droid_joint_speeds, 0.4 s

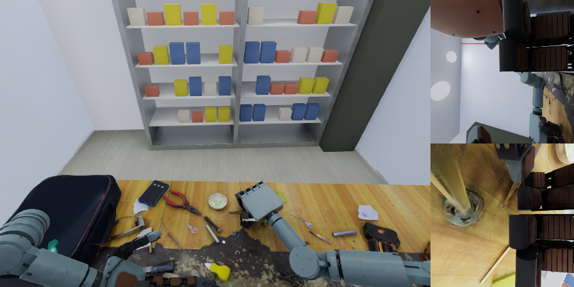R joints 138 -82 -9 68 119 52 112, 508 -110 5, 12 -2 -99, -99 -5 -12, 0, tips -69 -85 95, -69 -99 103, -40 -88 81, -14 -81 61, 5 -92 52. L joints -133 -44 -25 119 -81 -57 26, 256 104 188, 22 -76 61, -39 -64 -66, 146, tips -81 47 121, -118 210 87, -92 222 82, -12 82 61, 8 92 53. Torso joints 136. Base. Camera 56 2 664, 79 0 -61, -1 -100 0

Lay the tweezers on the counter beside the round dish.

[-0.01, -0.01, -0.01, -0.04, -0.03, 0.00, 0.04, 1.00, 0.000, 0.000, 0.000, 0.000, 0.000, 0.000, 0.000, 0.000, 0.000, 0.000, 0.000, 0.000, 0.000, 0.000, 0.000, 0.00, 0.00, 0.00, 0.00, 0.00, 0.00, 0.00, 0.00, 0.000, 0.000, 0.000, 0.000, 0.000, 0.000, 0.000, 0.000, 0.000, 0.000, 0.000, 0.000, 0.000, 0.000, 0.000, 0.000, 0.000, 0.000, 0.000]
